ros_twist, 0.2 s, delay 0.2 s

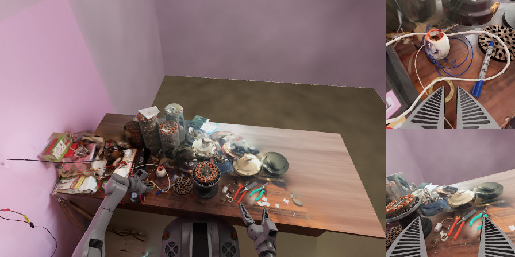R 367 -263 200, 94 0 -35, -10 -96 -26, 119. L 572 302 25, 38 -32 -87, -65 -76 0, 23. Camera -44 8 1221, 68 2 -73, 0 -100 -2

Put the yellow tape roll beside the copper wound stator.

right_twist: {linear: {x: 0.000, y: 0.000, z: 0.000}, angular: {x: 0.00, y: 0.00, z: 0.00}}
right_gripper: {position: 0.119}
left_twist: {linear: {x: 0.001, y: 0.001, z: -0.003}, angular: {x: 0.00, y: 0.00, z: 0.00}}
left_gripper: {position: 0.024}
